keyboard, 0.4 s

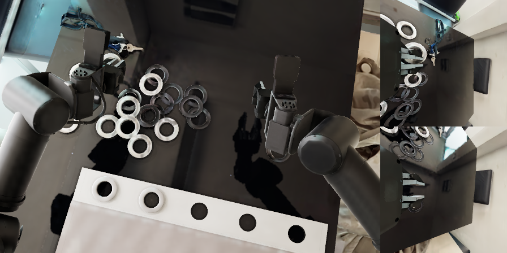R 192 838 317, 5 75 66, 100 0 -8, 30. L -187 861 390, 20 74 65, 96 -1 -28, 13. Camera 968, 0 97 25, 100 0 0

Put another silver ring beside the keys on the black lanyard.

L> a21 f45 w1 i1 x13
